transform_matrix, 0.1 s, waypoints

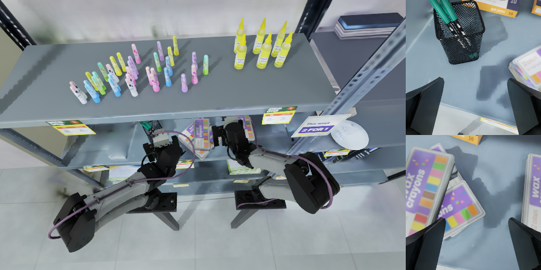R 293 -96 88, 87 21 -45, 24 -97 2, 86. L 229 186 102, 92 26 -29, 28 -96 1, 86. Camera -199 15 880, 52 -1 -85, -3 -100 -1
right matrix: 0.435 0.241 0.867 0.293 0.122 -0.970 0.208 -0.096 0.892 0.015 -0.452 0.088; gripper: 0.086
left matrix: 0.278 0.280 0.919 0.229 0.094 -0.960 0.264 0.186 0.956 0.013 -0.293 0.102; gripper: 0.086

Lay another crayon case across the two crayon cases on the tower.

right matrix: 0.396 0.145 0.907 0.306 0.053 -0.989 0.135 -0.059 0.917 -0.005 -0.400 0.103; gripper: 0.087
left matrix: 0.270 0.348 0.898 0.220 0.096 -0.938 0.334 0.211 0.958 -0.004 -0.286 0.097; gripper: 0.087
